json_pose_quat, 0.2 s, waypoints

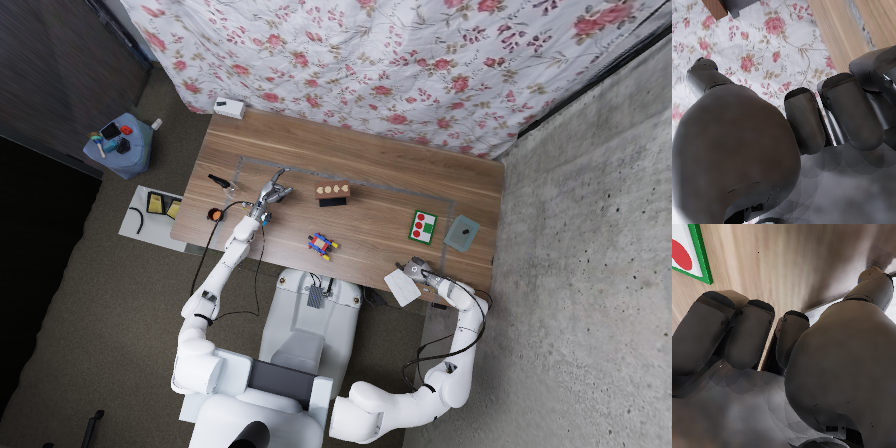R 436 -385 13, 12 -11 -99, -54 -84 3, 80, tips -36 -125 236, -35 -219 234, 0 -139 141, 17 -145 132, 34 -150 121. L 661 201 156, 43 -90 10, 84 36 -40, 97, tips -55 117 234, -58 232 229, -8 139 139, 10 147 132, 30 150 125. Camera 310 -83 1305, 19 5 -98, 25 -97 0
{"right": {"position": [0.436, -0.385, 0.013], "rotation": [0.038, 0.957, -0.279, 0.071], "gripper": 0.080, "thumb": [-0.036, -0.125, 0.236], "index": [-0.035, -0.219, 0.234], "middle": [0.000, -0.139, 0.141], "ring": [0.017, -0.145, 0.132], "little": [0.034, -0.150, 0.121]}, "left": {"position": [0.661, 0.201, 0.156], "rotation": [0.533, 0.232, 0.630, -0.515], "gripper": 0.097, "thumb": [-0.055, 0.117, 0.234], "index": [-0.058, 0.232, 0.229], "middle": [-0.008, 0.139, 0.139], "ring": [0.010, 0.147, 0.132], "little": [0.030, 0.150, 0.125]}}

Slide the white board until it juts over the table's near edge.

{"right": {"position": [0.433, -0.369, 0.013], "rotation": [0.033, 0.971, -0.227, 0.073], "gripper": 0.081, "thumb": [-0.036, -0.126, 0.236], "index": [-0.035, -0.218, 0.234]}}
